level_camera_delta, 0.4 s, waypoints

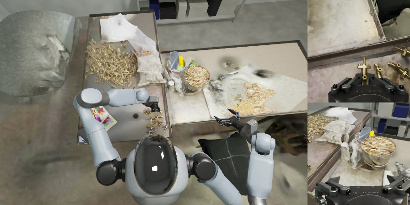R 424 959 311, -37 58 73, 89 -1 46, 103. L 32 1179 396, 42 91 -5, -12 0 -99, 13. Camera 1219, -1 93 37, 100 1 0

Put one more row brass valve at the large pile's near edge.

L399464544501474500487
